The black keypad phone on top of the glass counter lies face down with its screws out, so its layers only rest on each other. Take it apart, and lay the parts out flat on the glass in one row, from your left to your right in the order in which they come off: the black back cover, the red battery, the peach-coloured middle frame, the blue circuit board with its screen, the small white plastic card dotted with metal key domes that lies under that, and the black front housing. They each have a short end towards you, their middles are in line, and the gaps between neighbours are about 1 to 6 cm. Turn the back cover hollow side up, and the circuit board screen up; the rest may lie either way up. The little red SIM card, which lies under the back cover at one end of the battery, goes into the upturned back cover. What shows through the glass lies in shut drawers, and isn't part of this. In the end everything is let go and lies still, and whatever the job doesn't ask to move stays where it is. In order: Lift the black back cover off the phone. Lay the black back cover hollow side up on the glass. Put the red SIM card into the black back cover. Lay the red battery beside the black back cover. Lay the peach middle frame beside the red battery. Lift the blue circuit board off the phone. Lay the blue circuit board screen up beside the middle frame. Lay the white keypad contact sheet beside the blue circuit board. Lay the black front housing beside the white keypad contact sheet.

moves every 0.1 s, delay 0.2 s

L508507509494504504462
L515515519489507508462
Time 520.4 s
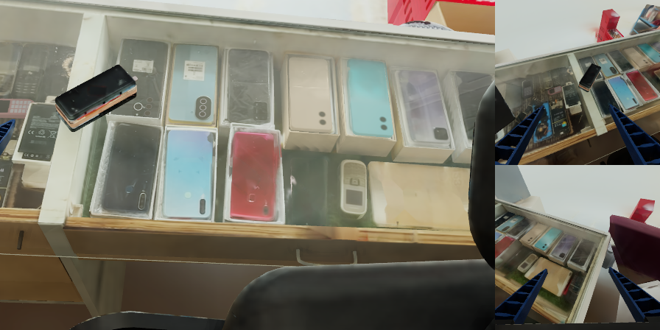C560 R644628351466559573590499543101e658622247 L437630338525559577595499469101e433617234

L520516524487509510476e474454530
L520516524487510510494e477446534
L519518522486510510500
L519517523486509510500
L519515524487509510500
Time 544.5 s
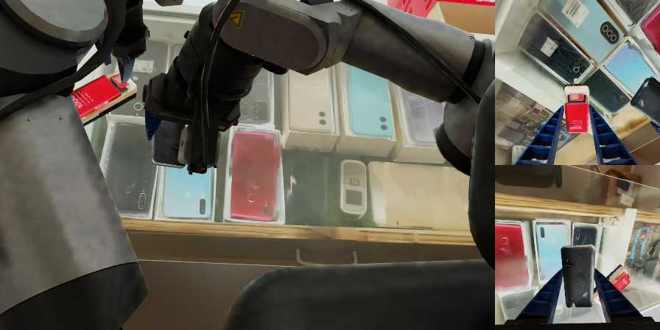C560 R490661352469595498405469494048e571594324 L469660379500600499566500425038e467578317

R497507498500500498490
R497507498
R498507498
R499506499500499498490e493494497
R499507498e492493497
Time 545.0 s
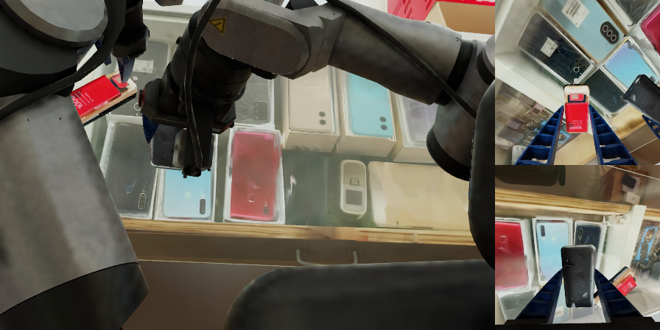C560 R490664353472596499404472494048e568593322 L469660379500600500566500425038e467578317

R499505501
R500504499
R499504497
R499505498
R500506498
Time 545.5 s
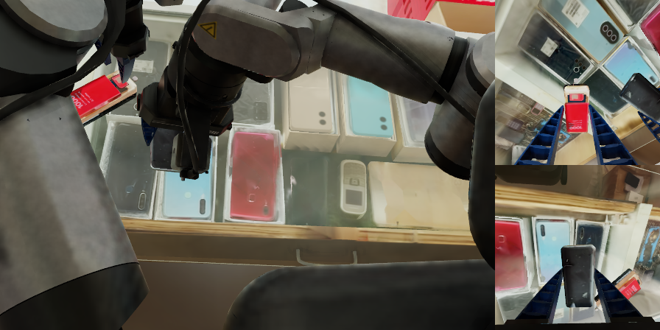C560 R489666353474596499404474493048e565592321 L469660379500600500566500425038e467578317

R500507498
R500507498
R500507498e497498498
R499507497e497498498
R501504501
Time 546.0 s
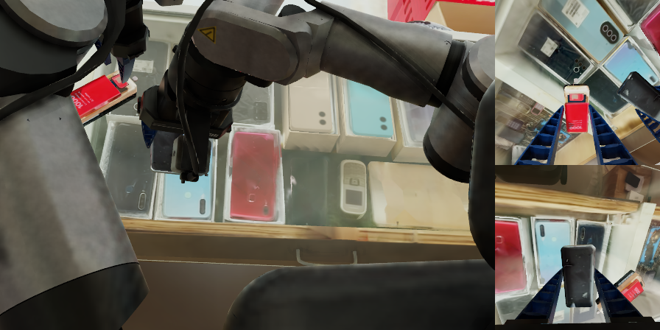C560 R489669352473596498404473494048e565592321 L469660379500600500566500425038e467578317

R500502499
R499501498
R499501498
R499501498
R499501497
R500501498
hold
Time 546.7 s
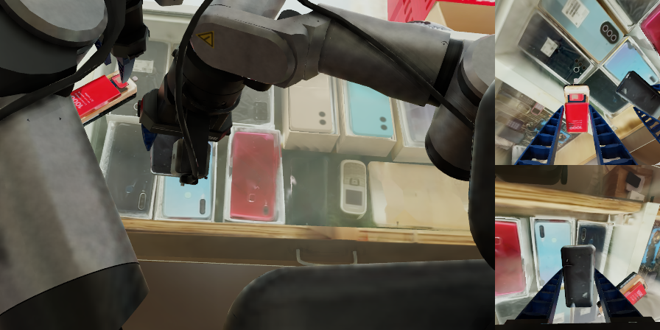C560 R489670353474597499404474493048e565592321 L469660379500600500566500425038e467578317

hold
hold
R500500500500500500514 L501502500
R500500500500500500513 L501504500
R500494500500500500508 L501504500
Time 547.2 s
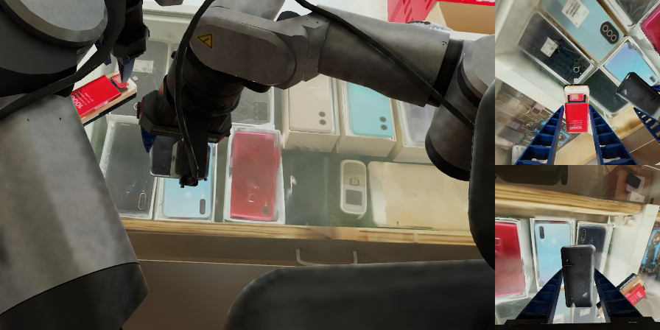C560 R489670352474597498404474493049e565592321 L469660379500600500566500425038e467578317

R500488500 L500505499
R500485501 L500506499
R501485499500500502500 L499507498
R503485497500500504500 L499508498
R505485497500500505500 L499508497
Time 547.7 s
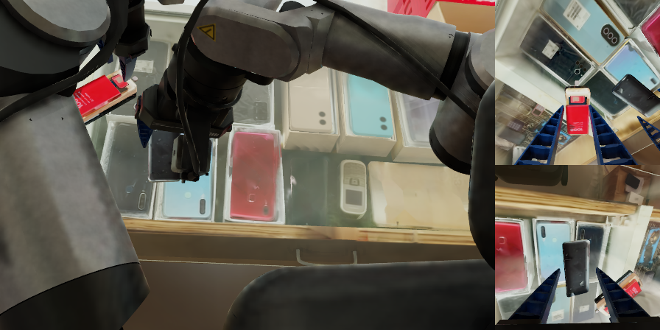C560 R490665352473596498404473493059e567590322 L470660380500600501566500425038e467579318

R504491498 L500507497
R506496496500499505500 L499506497
R508497493500499508500 L499507497
R513498493500500509500e539498510 L499507498
R511497492499500508500e535498507 L499507498
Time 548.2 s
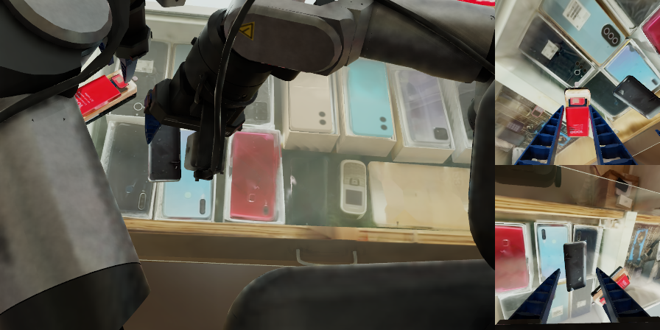C560 R492661350465594498406465493059e577587326 L470661380500600501566500425038e468579318

R513499492499500507500 L499507497e497507500
R511498492500500509500 L500507497e496507499
R512498492500500509500 L501507497
R511498492499500508500 L499507497
R511497492500500509500 L499507497
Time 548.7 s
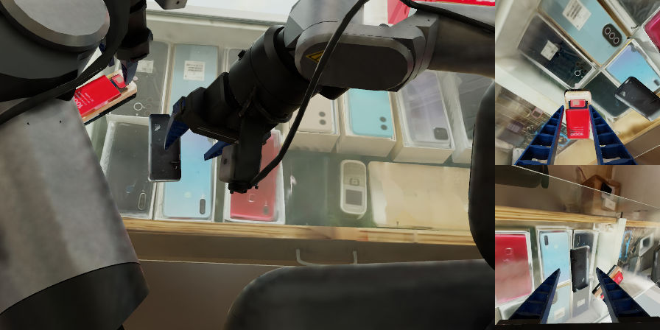C560 R498660346451587497413451494059e595588330 L470663380500600501566501425038e468581318

R511497492500500509500 L500507497
R512498492499500509500 L500507498
R511497493500500509500 L500507497
R507498497500500505500 L500506497
R505498496500500504500 L500506497
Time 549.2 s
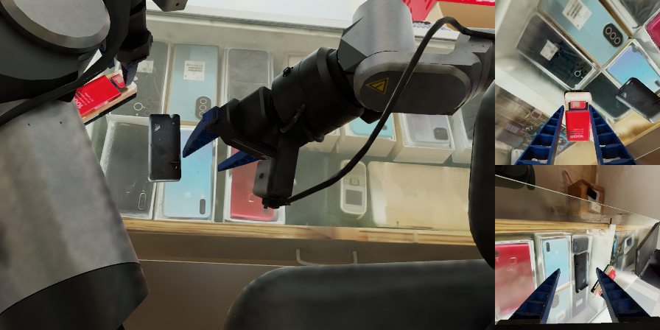C560 R503658342437578496422437495059e611592329 L470664380500600501566501425038e468582318

R505497495500500506500 L499506497
R508499495500500506500 L499507498
R508498496500500505500 L500506498
R506498497500500505500 L500506497
R505498497500500505500e513511493 L500506497
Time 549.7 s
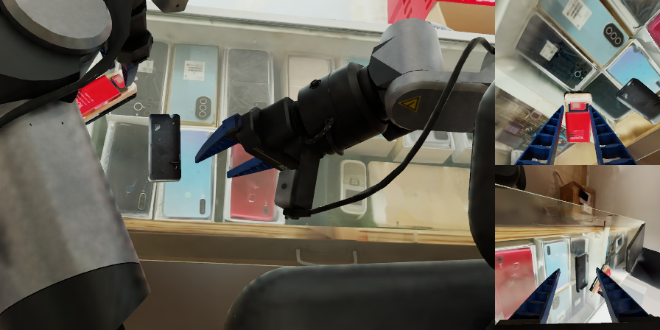C560 R507658340430572495429430495059e619595327 L470664380500600501566501425038e468582318

R505498497499500504500 L500506497
R504498498500500503500 L499506497
R503498498500501503500 L500506497
R503498498500500503500 L500503499
R504499498500500503500 L500502499
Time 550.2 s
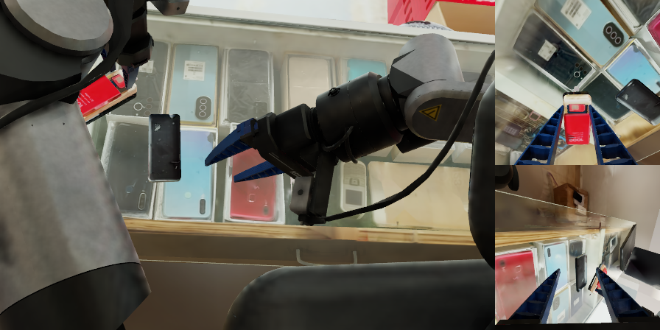C560 R509657338426567494434425496059e625599324 L470665380500600500566500425038e468583318

R504498498500500503500 L500502499
R504498498500500503500
R503498499500500503500
R503499498500500503500 L499501500
R503498498500501503500 L500501500500501500500
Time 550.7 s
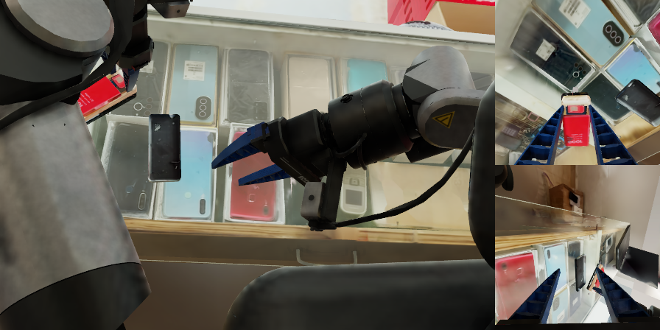C560 R511657337422563494438422496059e629600322 L470666379500600500566500425038e468583318

R504498498500500503500 L500501500
R504498498500500503500
R503499499500501503500 L500501500
R502499499
hold
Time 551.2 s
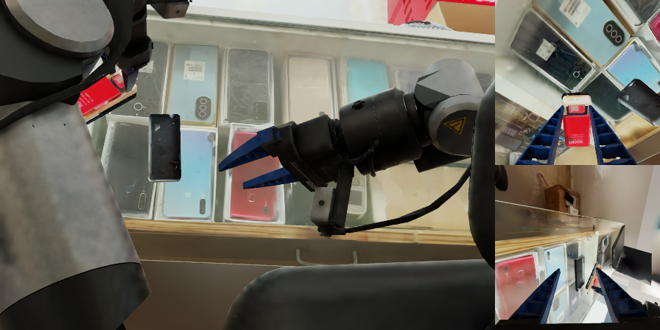C560 R513656335419558494442419496059e633602320 L470666380500600500566500425038e468583318

R500498501
R499498501
R499499501
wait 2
L500501500500500500483
L500501500500500500483
L500501500500500500491
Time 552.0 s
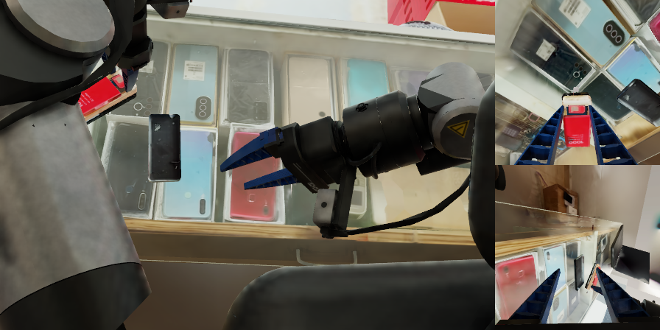C560 R513656335419558494442418496059e634603320 L470667380500600500565500424034e468583318

hold
hold
hold
L500500499500500500506
hold
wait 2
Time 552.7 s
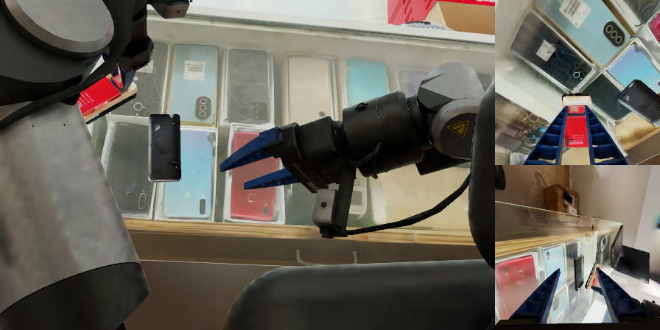C560 R513656335418558494442418496059e633603320 L470667380500600500565500424025e468583318

hold
L501489498
L502478497
L511479489501503500500
L519486481502505499500
L518492479501506500500
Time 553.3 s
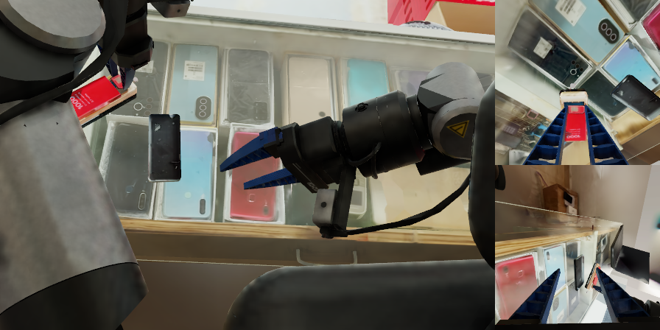C560 R513656335418558494442418496059e633603320 L471664377500600499565499424025e466581317

L518494480501505500500
L521497478501506500500
L520498477501506500500
L512496487502504500500
L509499491502503500500
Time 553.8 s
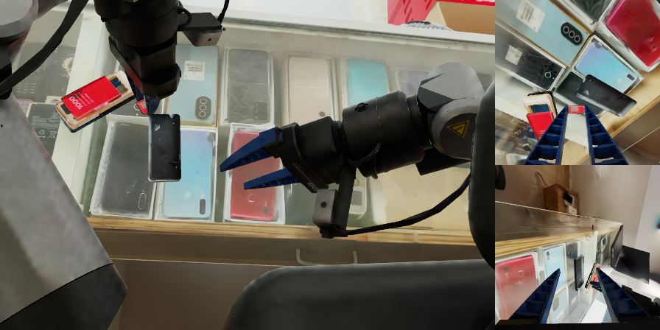C560 R513656335418558494442418496059e633603320 L482663365500600498558498418025e458573312

L509503492501502500500
L510504491501503500500
L508503493e496504498
L504500496e496504499
L502503498
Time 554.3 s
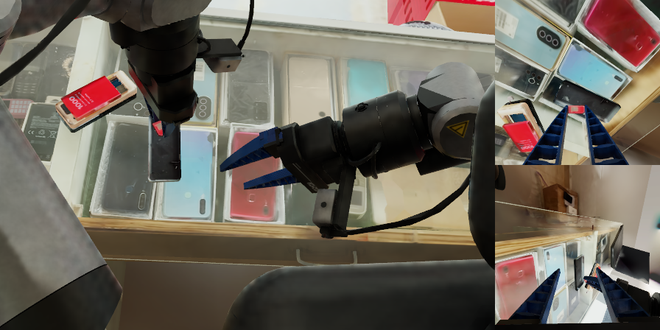C560 R513656335418558494442418496059e633603320 L488666359500600499554499416025e456572310

L500504500
L500505501
L500505500
L499504501
L499503501
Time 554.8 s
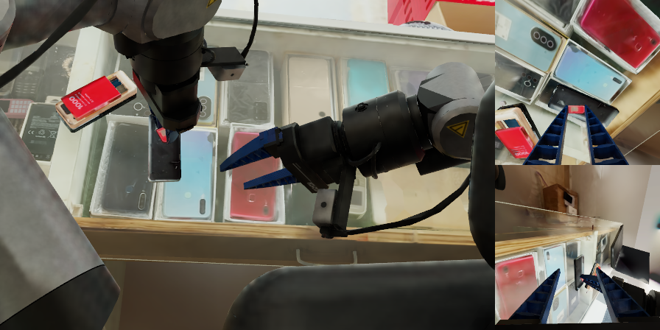C560 R513656335418558494442418496059e633603320 L489669358501600500553500415025e455574310

L500503501
L500503501
hold
L499499501
L499498502
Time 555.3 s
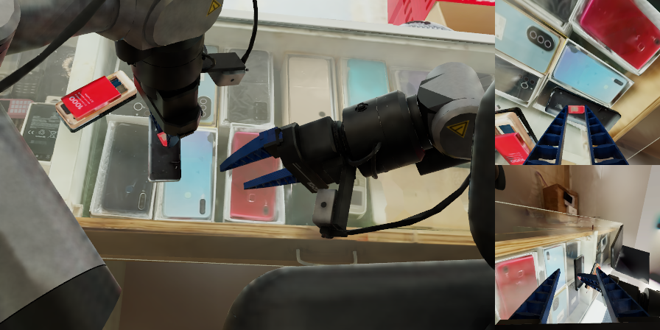C560 R513656335418558494442418496059e633603320 L489671358501600500553499415025e455575311

L499498502
L499498501
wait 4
L500499501500501500514
L500499501500501500510
hold
hold
hold
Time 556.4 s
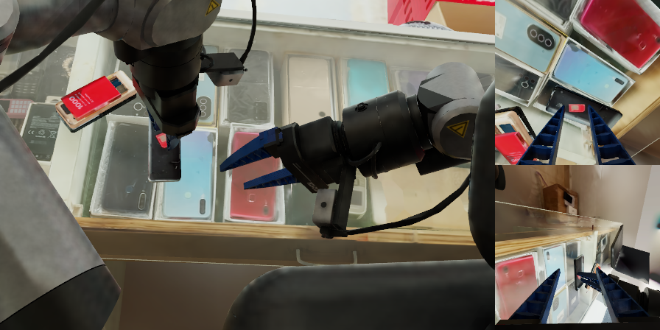C560 R513656335418558494442418496059e633603320 L488671358500600500553500415035e455574311

hold
L501491500
L501483500
L490479507501499500526
L480480511500497500526
L472487516500495500514
L470494518501495500500
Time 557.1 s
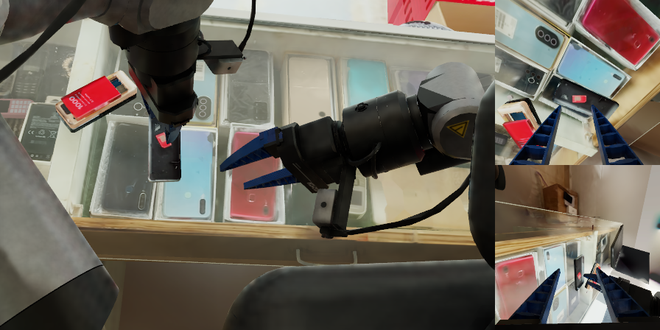C560 R513656335418558494442418496059e633603320 L486664359500600499553499416053e455572310

L468499516500494500500
L479503507499496500500
L483503506499496500500
L481503507499497500500
L480503507499497500500
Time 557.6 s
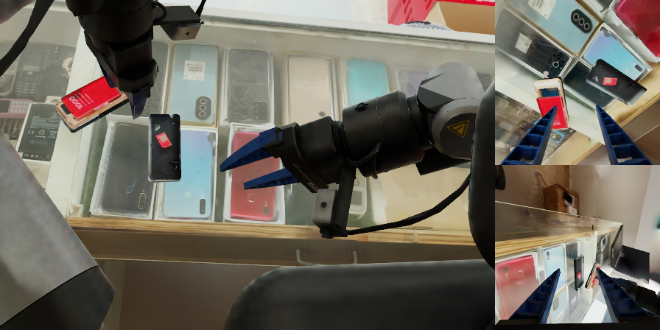C560 R513656335418558494442418496059e633603320 L472660367500600501560500420060e453573309

L485504504499497500500
L491504502
L492504501
L492504501499498500500
L492504501
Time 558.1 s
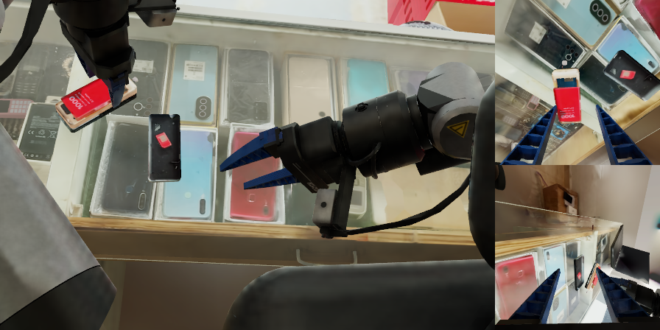C560 R513656335418558494442418496059e633603320 L465660370500600501562501422060e454575310

L494504500
L495504500
L495504499
L495504499499499500500
L495504499
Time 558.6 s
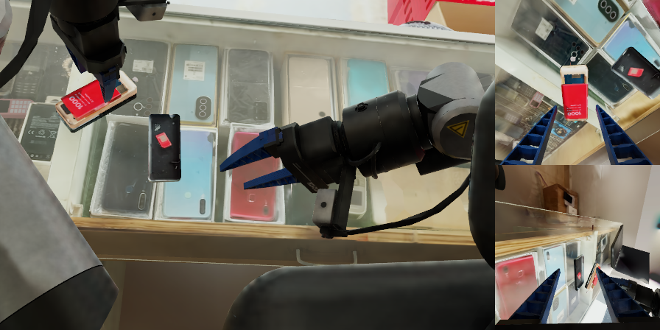C560 R513656335418558494442418496059e633603320 L462660372500600501564501423060e454575310

L497504499
L498504498
L499505497
L499505497
L499504497
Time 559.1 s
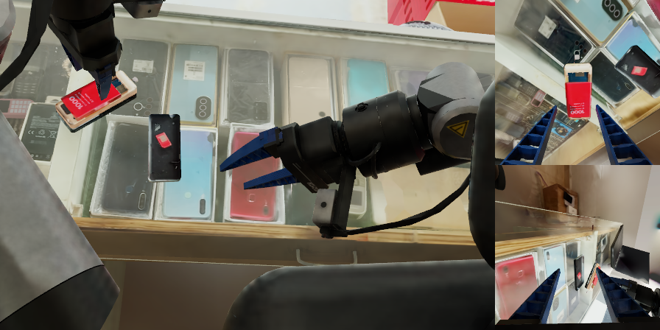C560 R513656335418558494442418496059e633603320 L461660372499600501564501424060e455576311

L499504497
L500503498
L500502499
hold
hold
hold
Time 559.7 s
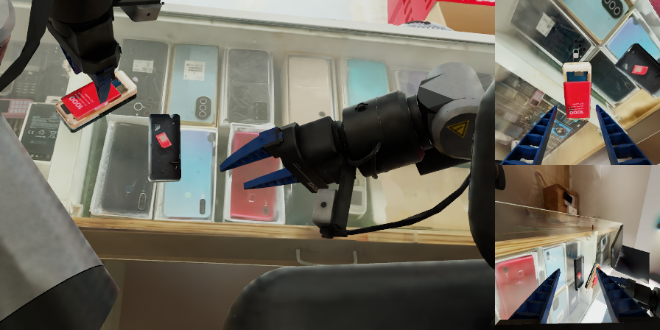C560 R513656335418558494442418496059e633603320 L461661371500600500564500424060e454577311

hold
L500505500
L500508500
L500508499
L499507499
L499505499
L499505498
L499505499
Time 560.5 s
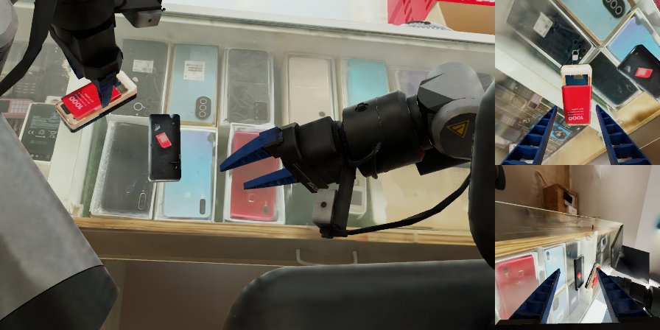C560 R513656335418558494442418496059e633603320 L461664372500600500565500424060e454578311

L498505499
L499505499
L499504499
L499502499
hold
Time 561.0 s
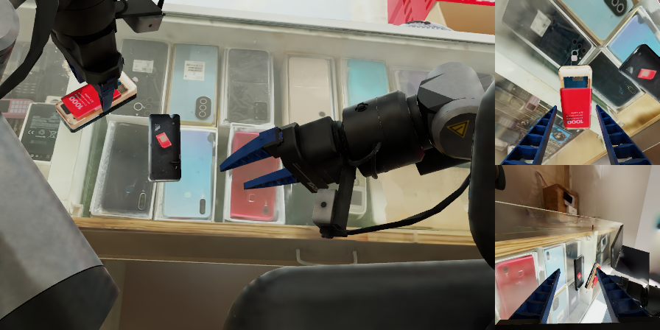C560 R513656335418558494442418496059e633603320 L461666371500600500565500424060e454579311

hold
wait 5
L500500500500499499477
L500500500500499499477
L500500500500500500488
L500500500500500500493
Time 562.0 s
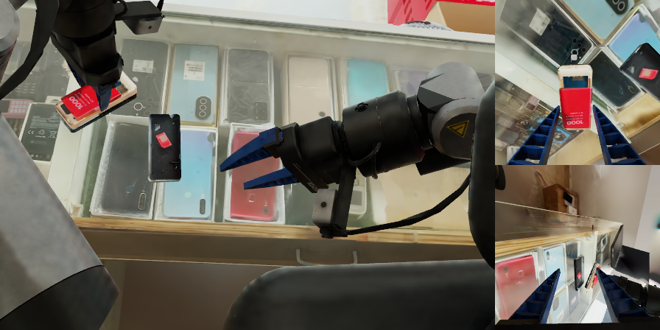C560 R513656335418558494442418496059e633603320 L461666371500600500565500424048e454579311

L500500500500500500493
L500500500500500500493
L501489500
L502479499500499500490
L515478498501491500490
L527485495502485500490
L532494492501485500490
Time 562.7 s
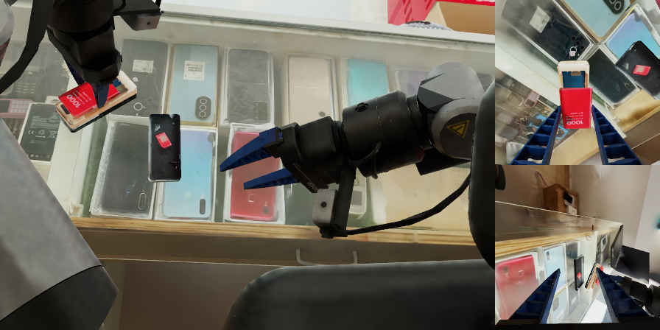C560 R513656335418558494442418496059e633603320 L463662370500600499570499429046e454576310

L531498492501484500490
L531500491501483500490
L532500491501484500490
L532500491501485500490
L532500491501484500490
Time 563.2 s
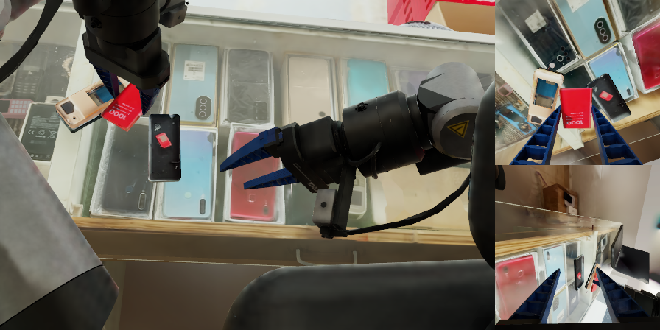C560 R513656335418558494442418496059e633603320 L478662365500600499589499453046e455572310

L532500491501484500490
L532501491501484500490
L532501491501484500490e509501505
L530500492501485501490e509503505
L520501494500492500490
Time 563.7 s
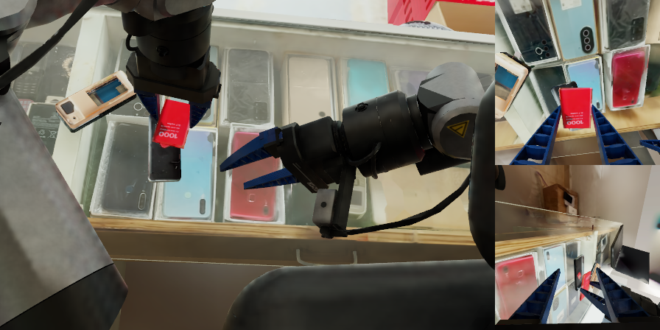C560 R513656335418558494442418496059e633603320 L494663360500600500599500485046e459570312

L514506494499495500490
L513510495500492500490
L513511494500493500490
L509509495500495500490
L505505497
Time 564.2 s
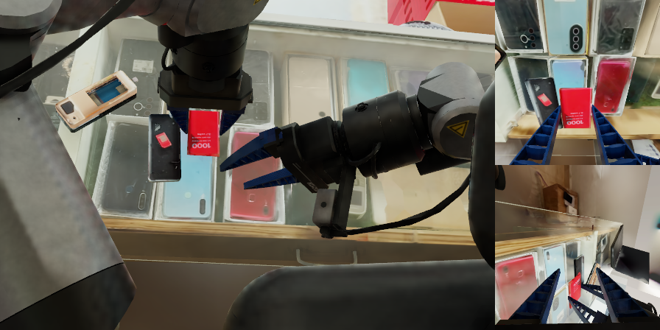C560 R513656335418558494442418496059e633603320 L504665357500600500600500503046e462572314

L502506498
L501507499
L501508499
L501506500
L500506500
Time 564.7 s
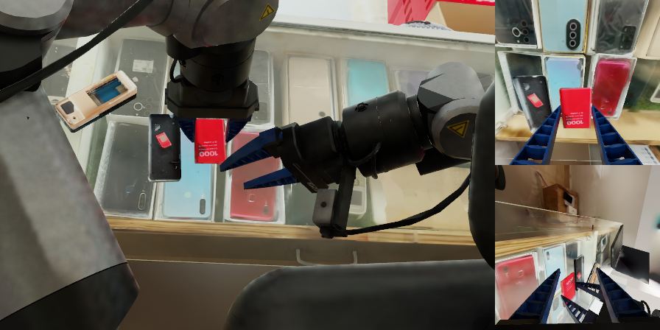C560 R513656335418558494442418496059e633603320 L506669356500600501600500506046e463573315

L500506500500499500490
L500506500
L500504500
L500502500
hold
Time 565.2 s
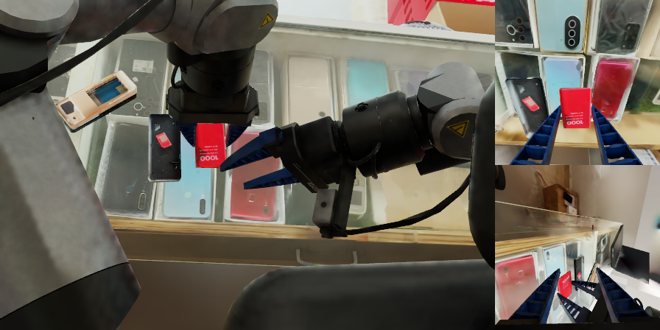C560 R513656335418558494442418496059e633603320 L506671356500600500600500507046e464574315

hold
hold
L500501500500500500514
L500501500500500500512
L500500500500500500508
hold
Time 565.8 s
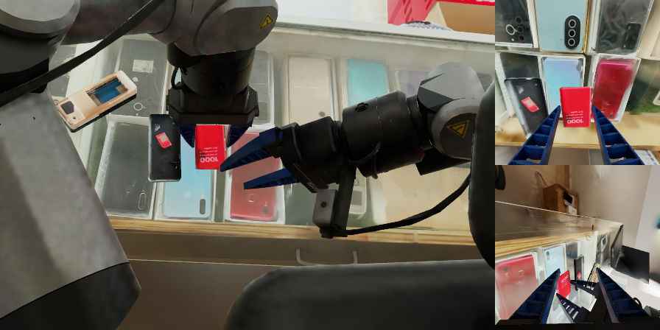C560 R513656335418558494442418496059e633603320 L506671356500600500600500507052e464574315

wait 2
L500492500
L500483500
L492477506500505500500
L485476511501511499500
L475484515501515499500
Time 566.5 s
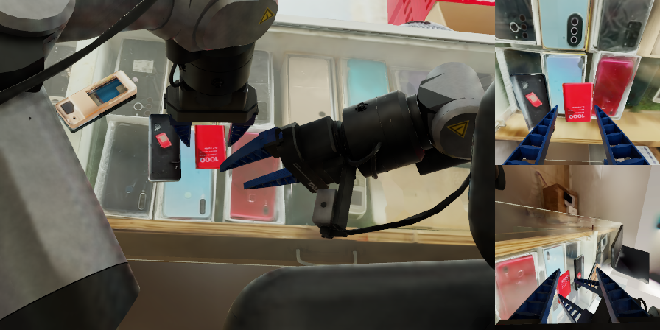C560 R513656335418558494442418496059e633603320 L505669356500600499600500506056e463573315

L471491516501518500500
L469497514501517500500
L468499513500517500500
L467499514500518500500
L468499514500517499500
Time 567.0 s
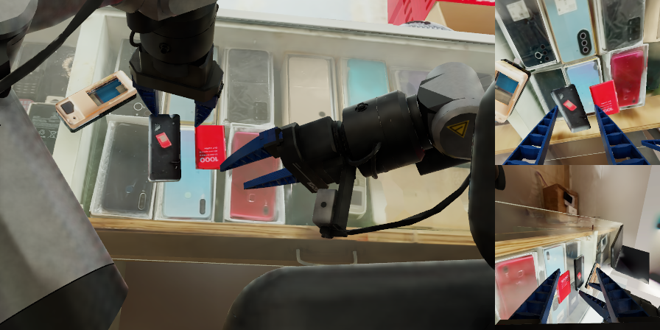C560 R513656335418558494442418496059e633603320 L491663362500600500596500474056e458573312

L467498513500517499500
L469498512500516500500
L482499507500509500500
L485500507500508500500
L483499508500510499500
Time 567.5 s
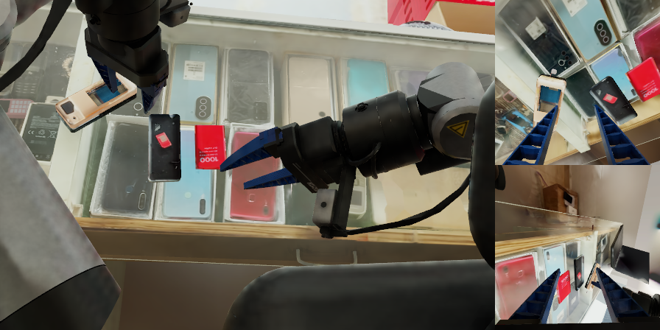C560 R513656335418558494442418496059e633603320 L475663368500600500583500444056e455576311

L484499507500509499500
L488500505500507500500
L491500504500506500500
L493500503500505500500e504497502
L494499503500504500500e504496502
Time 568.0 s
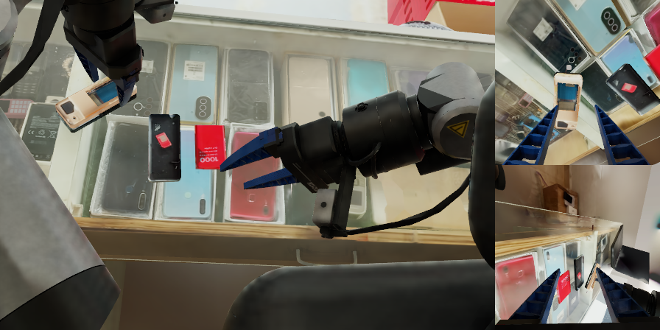C560 R513656335418558494442418496059e633603320 L467662371500600500573500432056e455577311

L494496505500503500500
L497495505501503500500
L498497503501503500500
L497497503501503500500
L495497504501502500500
